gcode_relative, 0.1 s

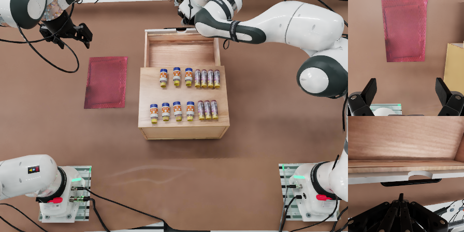R 708 -24 178, 29 20 -94, -3 98 20, 0. L 445 385 361, 0 1 -100, -2 -100 -1, 88. Camera -50 27 1046, 32 2 -95, -1 -100 -3

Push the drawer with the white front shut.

T1 G91 G1 X-0.1 Y0.0 Z-1.8 A0.0 B0.0 C0.0 S0.5
T2 G91 G1 X0.0 Y0.0 Z0.0 A0.0 B0.0 C0.0 S88.0
